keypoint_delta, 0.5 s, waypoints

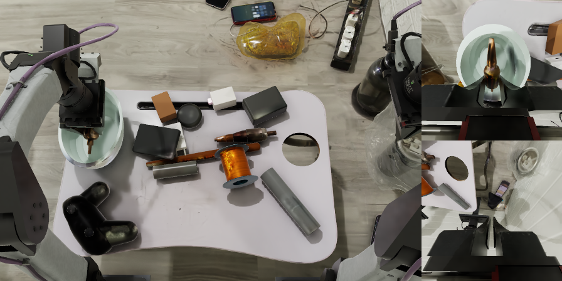R 300 640 273, 0 100 7, 99 0 10, 6. L -292 764 346, -4 98 19, 100 4 1, 34. Camera 833, -4 92 38, 100 5 0

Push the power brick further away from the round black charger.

R499501501503499499503499499 L496543495466499499533501501
